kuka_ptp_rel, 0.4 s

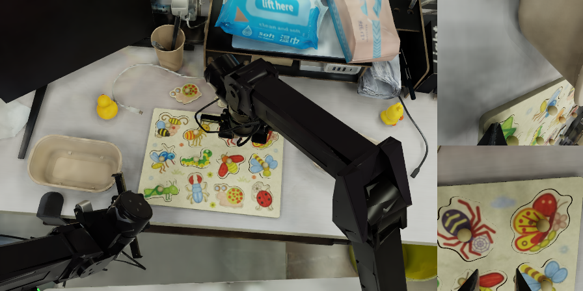R joints 36 124 104 -65 9 44, 372 -62 55, 13 -8 -99, -15 -99 6, 24. L joints -46 75 19 3 -23 -136, 235 147 19, 63 -14 -76, 77 17 61, 0. Camera -3 -2 850, 40 -1 -91, 3 -100 2

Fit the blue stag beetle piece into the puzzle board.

R: PTP_REL {A1 -2.90, A2 -5.19, A3 -13.22, A4 20.87, A5 7.46, A6 -5.52}
R: GRIP(25.1)
